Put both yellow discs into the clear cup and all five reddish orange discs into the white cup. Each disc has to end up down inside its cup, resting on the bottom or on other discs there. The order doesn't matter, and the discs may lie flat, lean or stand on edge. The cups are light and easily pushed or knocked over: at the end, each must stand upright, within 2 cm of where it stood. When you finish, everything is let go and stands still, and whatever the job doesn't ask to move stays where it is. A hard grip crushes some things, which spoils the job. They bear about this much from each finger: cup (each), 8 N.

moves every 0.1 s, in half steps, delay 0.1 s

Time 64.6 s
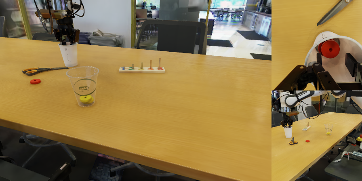C526 R419556478500600500407500538045e425464360

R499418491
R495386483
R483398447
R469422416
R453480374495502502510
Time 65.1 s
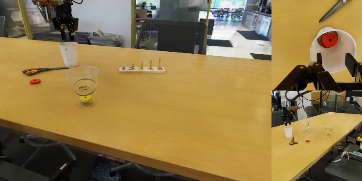C526 R420542476502600502407501538045e424457355

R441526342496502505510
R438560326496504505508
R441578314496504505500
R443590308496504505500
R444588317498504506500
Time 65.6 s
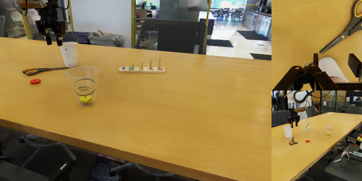C526 R412548453502600500407502537055e422440341

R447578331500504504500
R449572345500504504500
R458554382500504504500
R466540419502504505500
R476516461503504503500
